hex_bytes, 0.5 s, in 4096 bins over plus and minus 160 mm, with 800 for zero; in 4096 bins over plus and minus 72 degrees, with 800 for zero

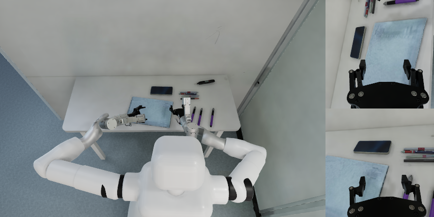R 103 1049 684, -22 39 89, 98 12 18, 67. L -106 1036 625, 68 50 54, 15 62 -77, 67. Camera 1179, 1 84 54, 100 -1 0

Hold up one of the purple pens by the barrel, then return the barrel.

6439BE7AC7467487AB000800800800800800800000
